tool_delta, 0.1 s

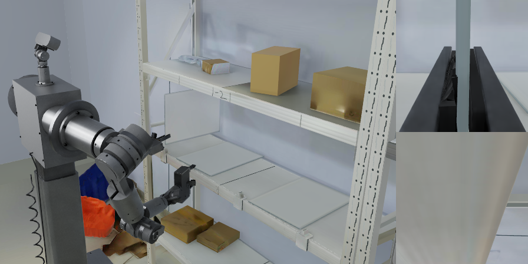R -25 996 2071, 44 0 90, 0 100 0, 93. L -170 862 2295, 79 -19 58, 59 0 -80, 4. Base. Camera 961, 0 34 94, 100 0 0

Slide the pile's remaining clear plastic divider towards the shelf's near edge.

R501501502500500500501 L500500500500500500496 B500500500
